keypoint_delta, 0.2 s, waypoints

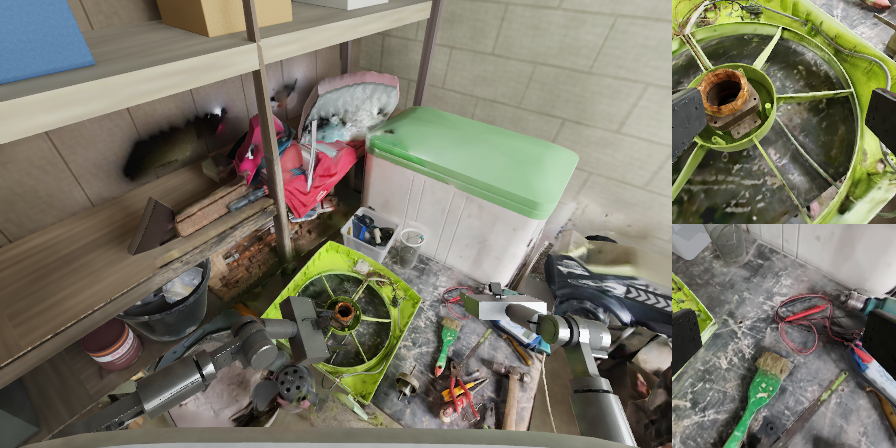R 431 789 556, -1 68 73, 100 1 0, 94. L 5 849 478, 62 68 38, 35 19 -92, 94. Base. Camera 1023, 1 67 74, 100 -1 0

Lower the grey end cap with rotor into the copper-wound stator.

R500500500500501500500501499 L501500500500499500500499500 B510499503
